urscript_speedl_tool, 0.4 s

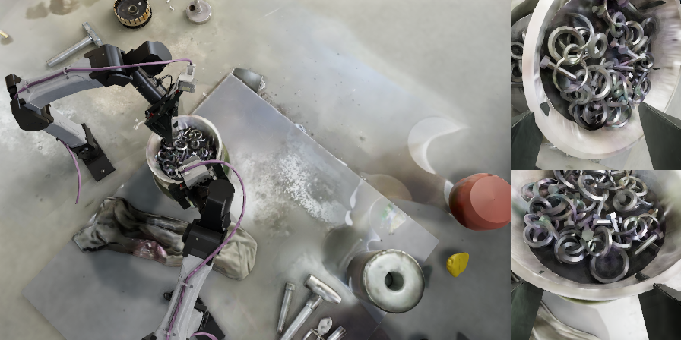R -150 975 207, -42 45 78, 88 -1 48, 87. L -218 964 339, 59 58 -55, 1 -69 -72, 87. Camera 1242, 1 97 23, 100 -1 0

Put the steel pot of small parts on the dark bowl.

speedl(in_tool([-0.038, -0.013, 0.042, 0.02, 0.02, -0.06]), a=5) # right
rq_move(0) # right
speedl(in_tool([-0.020, -0.120, 0.015, 0.15, 0.02, -0.07]), a=5) # left
rq_move(0) # left
